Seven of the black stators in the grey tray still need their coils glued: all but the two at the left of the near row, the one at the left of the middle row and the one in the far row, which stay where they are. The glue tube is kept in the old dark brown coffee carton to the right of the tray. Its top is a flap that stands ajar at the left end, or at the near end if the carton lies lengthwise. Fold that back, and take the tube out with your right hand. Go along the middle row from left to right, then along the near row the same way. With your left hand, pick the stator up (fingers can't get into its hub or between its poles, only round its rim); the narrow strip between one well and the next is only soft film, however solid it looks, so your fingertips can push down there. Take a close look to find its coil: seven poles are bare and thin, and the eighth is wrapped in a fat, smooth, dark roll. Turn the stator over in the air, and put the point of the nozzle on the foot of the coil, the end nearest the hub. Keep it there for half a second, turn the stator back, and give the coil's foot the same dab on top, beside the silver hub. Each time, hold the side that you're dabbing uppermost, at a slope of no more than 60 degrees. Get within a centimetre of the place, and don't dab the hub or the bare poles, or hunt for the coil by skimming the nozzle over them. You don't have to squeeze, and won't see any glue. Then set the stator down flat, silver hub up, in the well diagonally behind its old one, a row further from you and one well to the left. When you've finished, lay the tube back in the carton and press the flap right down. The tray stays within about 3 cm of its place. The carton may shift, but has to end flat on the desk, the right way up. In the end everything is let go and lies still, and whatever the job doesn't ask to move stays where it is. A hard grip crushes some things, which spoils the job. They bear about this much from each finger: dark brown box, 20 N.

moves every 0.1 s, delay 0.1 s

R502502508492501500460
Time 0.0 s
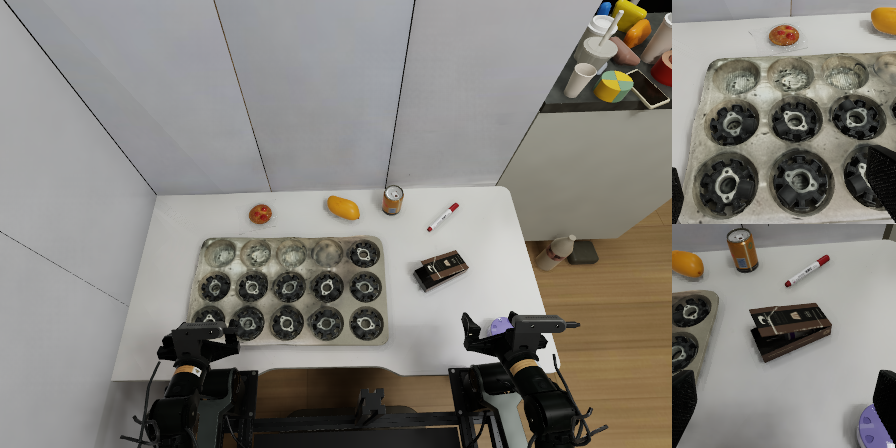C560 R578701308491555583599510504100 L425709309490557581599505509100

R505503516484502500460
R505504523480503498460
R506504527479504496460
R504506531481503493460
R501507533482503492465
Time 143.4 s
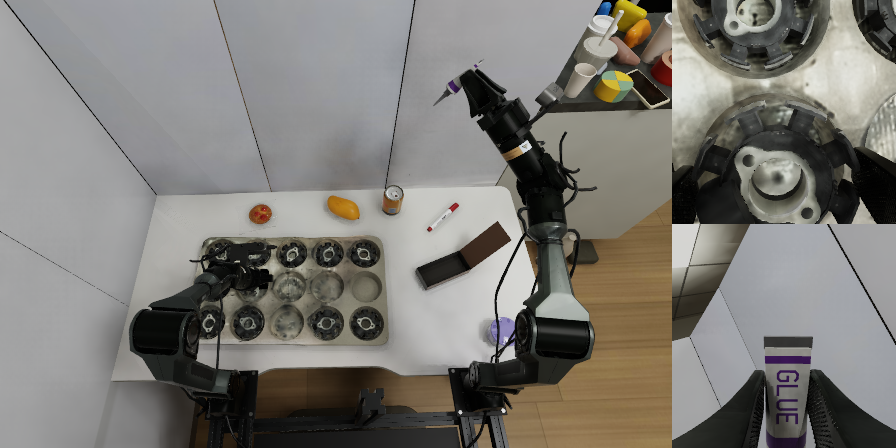C560 R556605384442453566548546575023 L434759353497595530600503500083

R486494487501493501490 L497532491496500501490
R488495489501495500490 L497529490496500501490
R492497492501497500490 L496521489496500501490
R496497495 L496515487495500501490
R498499497 L497511487495500501514
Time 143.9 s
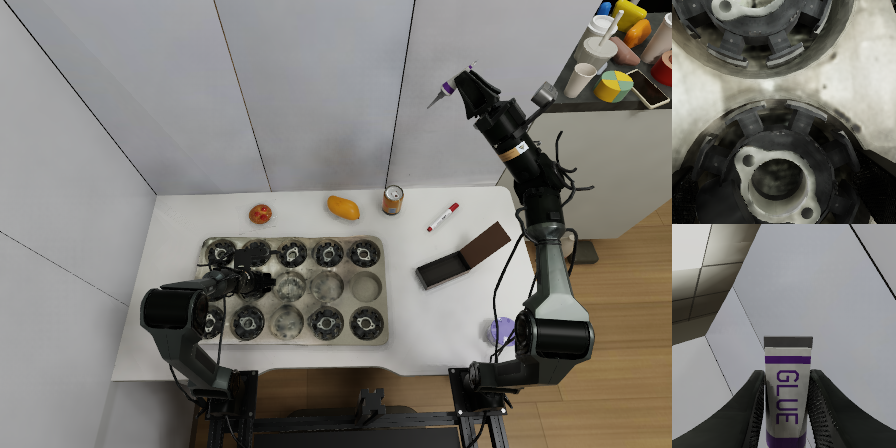C560 R553604381438451562542546578023 L433766354497595531600503500083

L497510487495500501511
L497510487495500501507
L498509489496500501500
L498508490496500501500
L498507491496500501500
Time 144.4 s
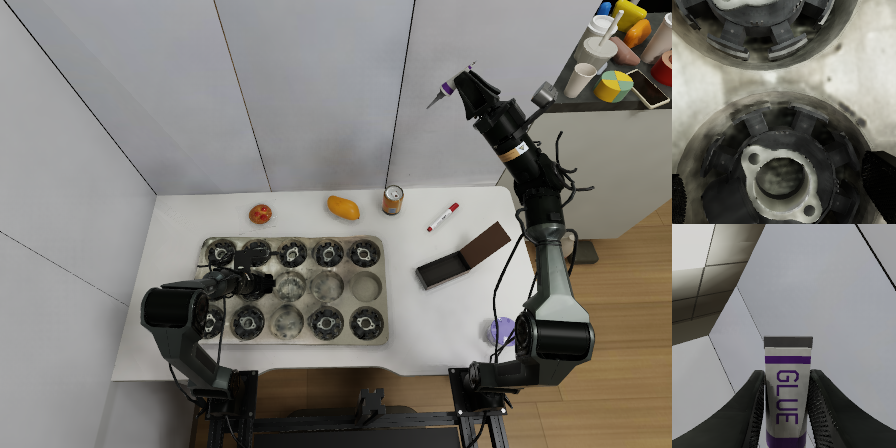C560 R553604381438451562542546578023 L433767353497595530600503501092

L501490493497500501500
L503473496
L505462498
L519467499498501499507
L532477496497502498507
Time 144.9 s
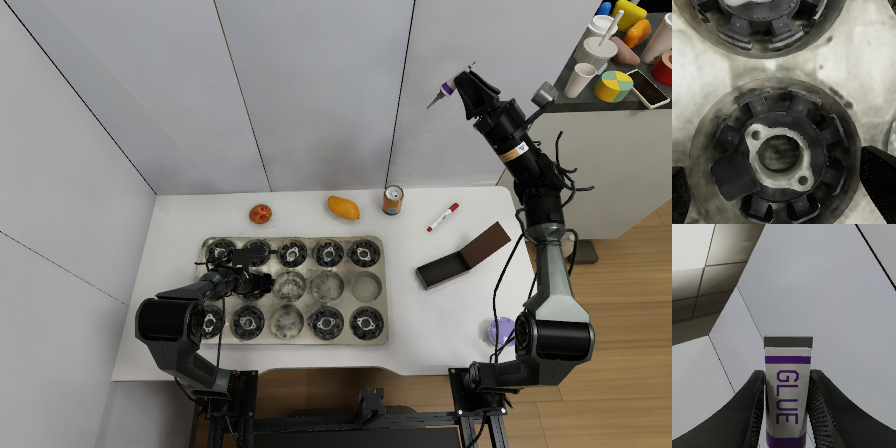C560 R553604381438451562542546578023 L436758351496596526600504499097

L540487492496502498500
L541492490496500498500
L540494488497499498500
L539495487497499499500
L539496485
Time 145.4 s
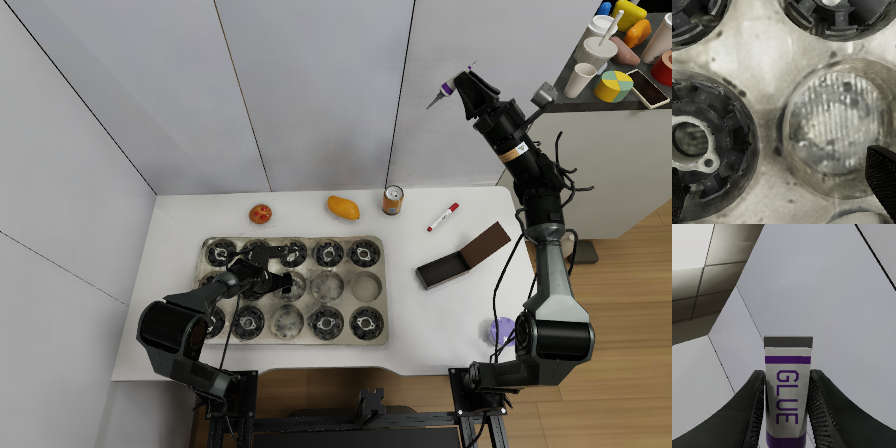C560 R553604381438451562542546578023 L451756347499597522600501499099

L538496484
L536497482498500501500
L535497481
L534496479
L534495477500499502500
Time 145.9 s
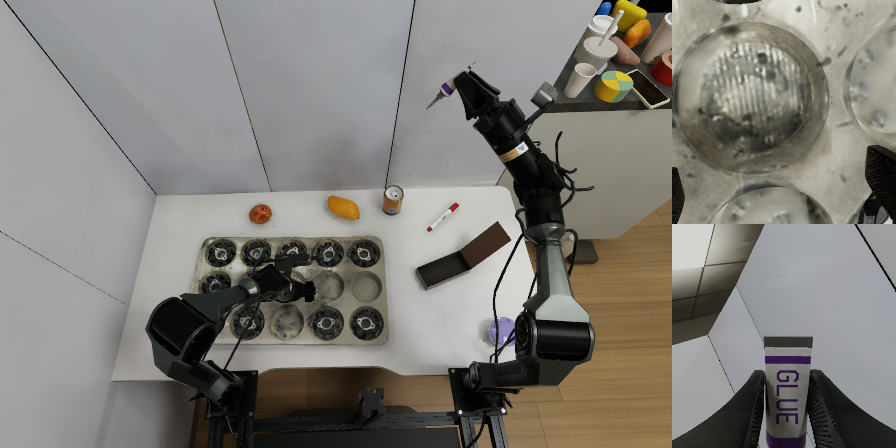C560 R553604381438451562542546578023 L467756340499598520600501498099

L533495476
L531495475
L530494474502499502500
L527494475503499502500
L518495483502498502500
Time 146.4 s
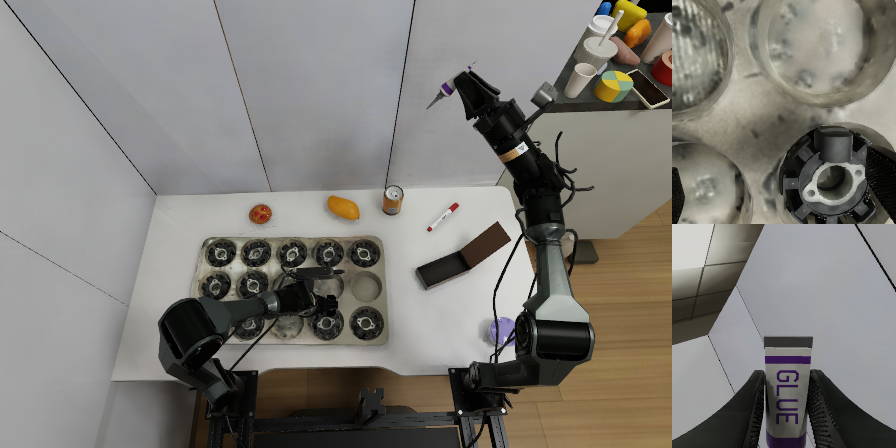C560 R553604381438451562542546578023 L481754330498597522600502498099

L515496485502498501500
L513497485
L513497485503499501500
L512496488
L507496493
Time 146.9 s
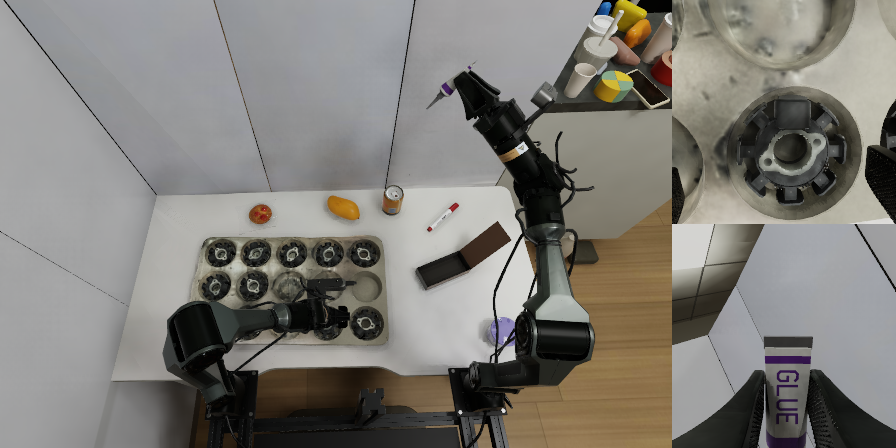C560 R553604381438451562542546578023 L486754323498597525600502499099

L505500496
L504503498
L504505498502500501500
L505505498
L506505498
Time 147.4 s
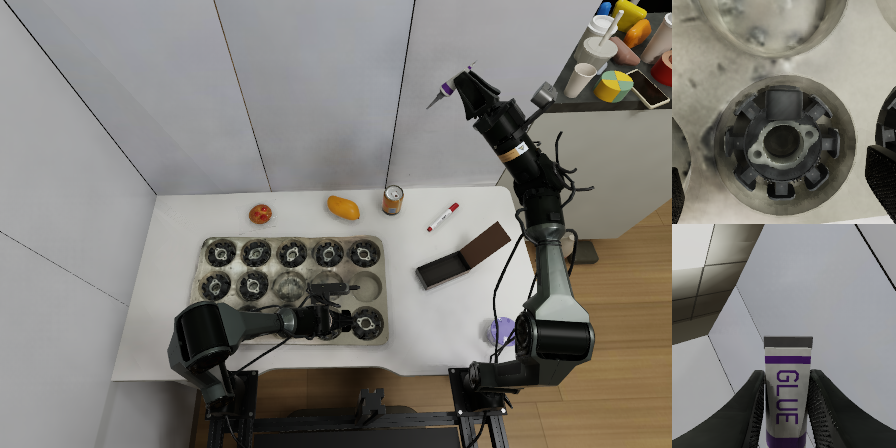C560 R553604381438451562542546578023 L488756322496596526600504501099

L505506498
L503504498
L502501498
hold
hold
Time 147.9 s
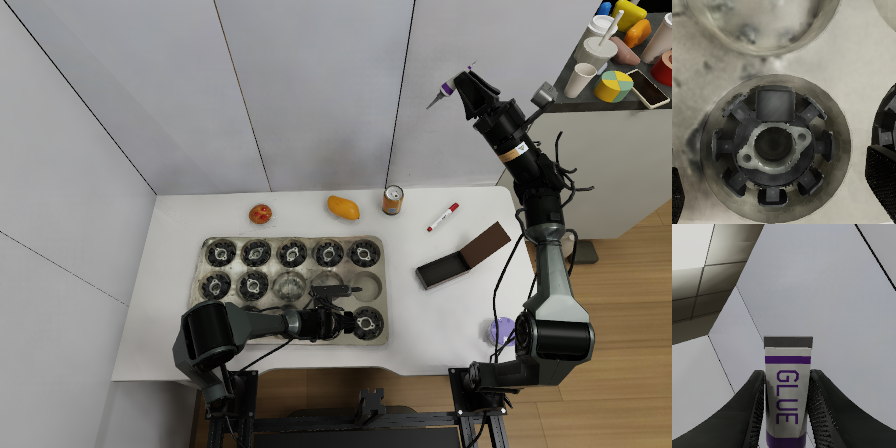C560 R553604381438451562542546578023 L489757322497596526600503501099

hold
L500508502
L500517505
L499522507
L498521507
L498519507
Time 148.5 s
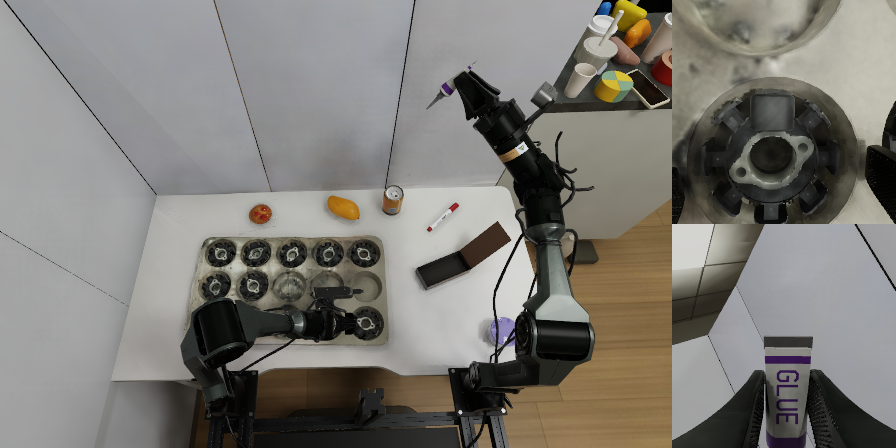C560 R553604381438451562542546578023 L489763323496596527600504499099

L498518507
L498511505500499499470
L498505503500499500470
L498502502500499500483
L497501502500499500488
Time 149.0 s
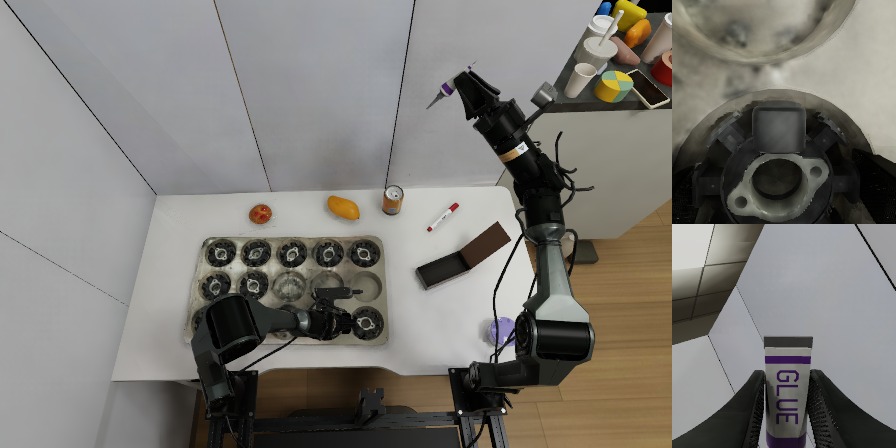C560 R553604381438451562542546578023 L490767324497596527600503499082

L497501502500499500488
L497501501500499501488
L499482501500500500490
L501463502500501499490
L510446504500506494490
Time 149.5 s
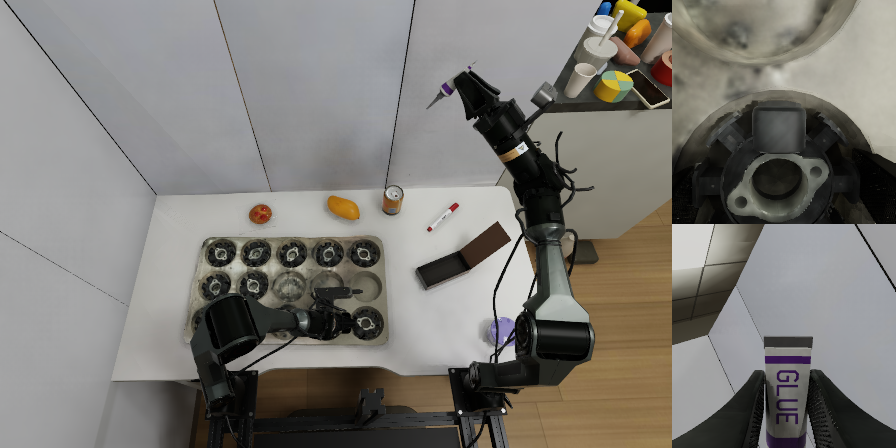C560 R553604381438451562542546578023 L489764325497596527600503499082

L519437506501510489490
L525435508502515485490
L527435508504517483490
L526436508506518482490
L526436508508518482490
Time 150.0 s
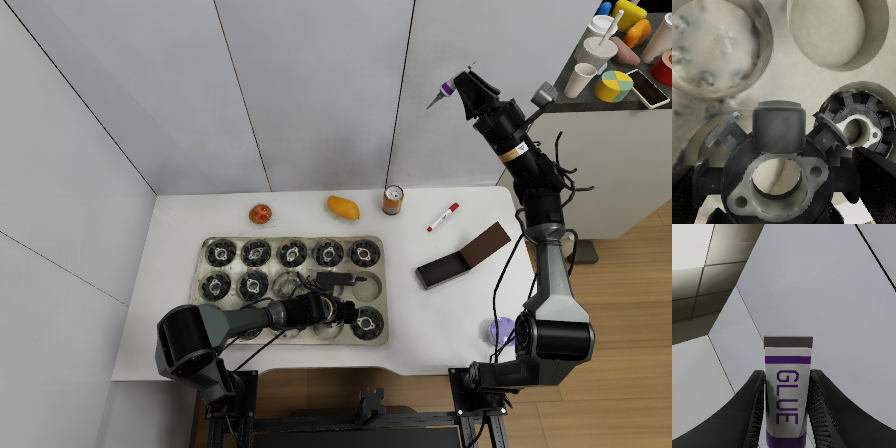C560 R553604381438451562542546578023 L496742327518595527597487481082

L527436511510517481490
L530435514512516481490
L534436520516515481490
L537437524518514481490
L538443526518511482490
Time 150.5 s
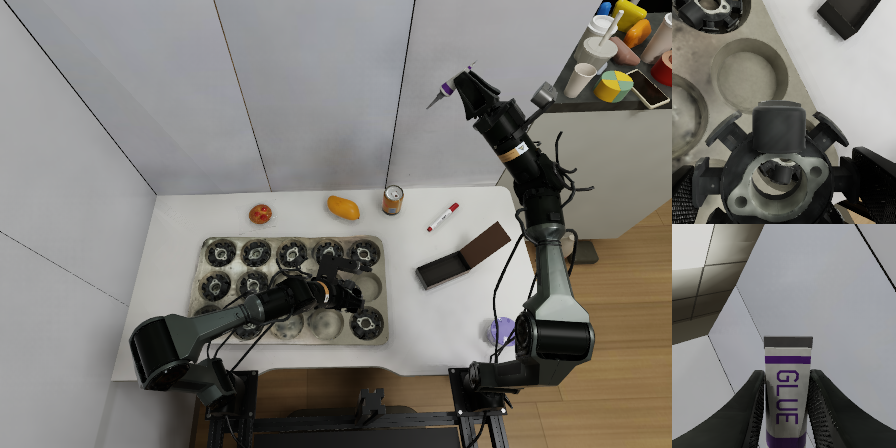C560 R553604381438451562542546578023 L506722333541585534587474458082

L537448527518509483490
L536453527518507484490
L535457527517507486490
L536453529519506486490
L538448532522507485490
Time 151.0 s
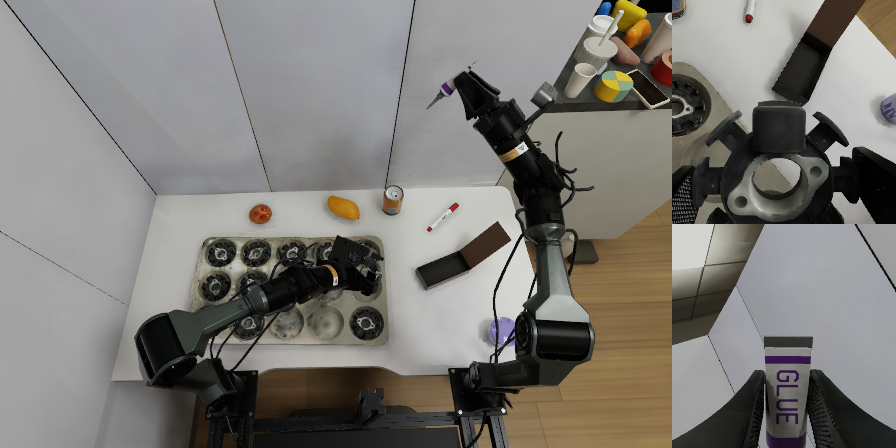C560 R553604381438451562542546578023 L519710343557570544578472443082

L538443533524506484490
L537440534526507484490
L534438533527506484490
L532436533528505485490
L529434531527504484490
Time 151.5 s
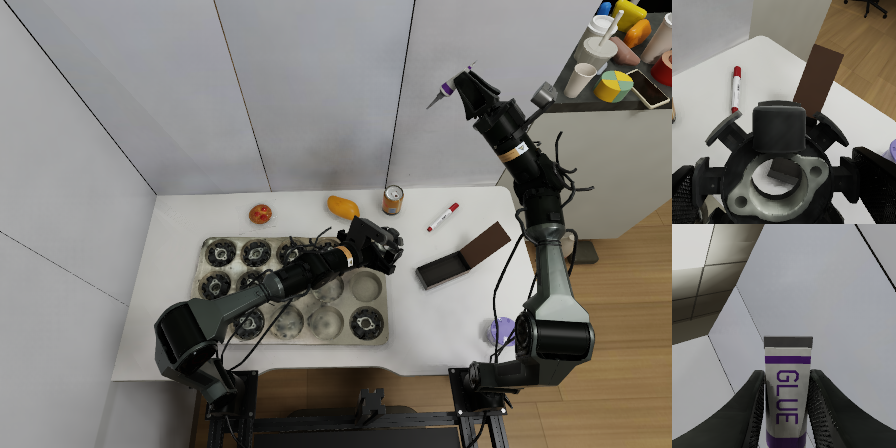C560 R553604381438451562542546578023 L532696356569547555569481430082

L526433529528503484490
L522433527529502485490
L519432525529502486490
L515432523529500486490
L512432521528500485490
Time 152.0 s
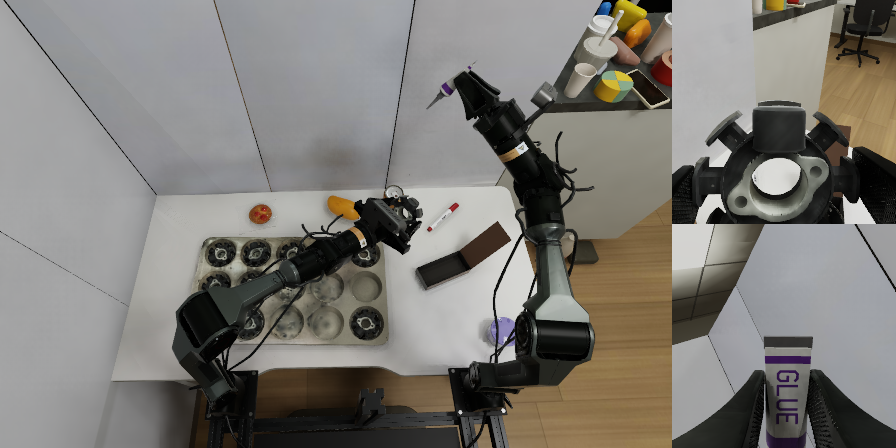C560 R553604381438451562542546578023 L541681367575519563564497424082

L509432519530499486490
L506432517529498485490
L503433514529497486490
L501433512529496486490
L497434510529496486490
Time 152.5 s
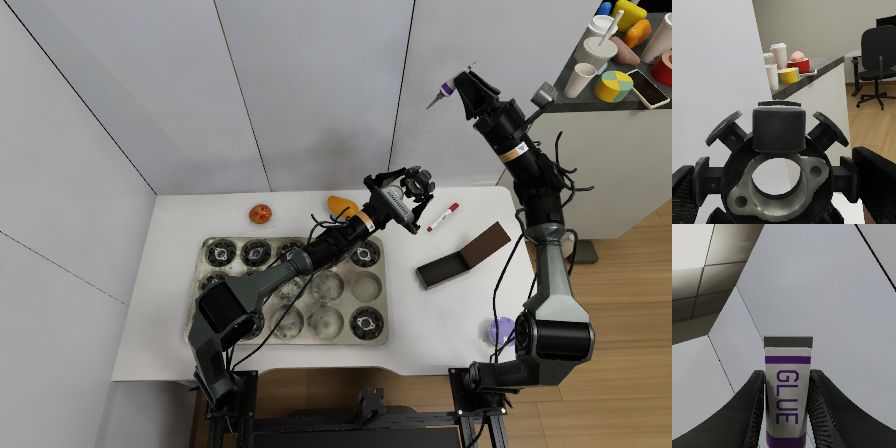C560 R553604381438451562542546578023 L546666376575490565566516426082

L494435509529495486490
L491437506528494486490
L489438504529493486490
L487441501529493486490
L484443499528492486490
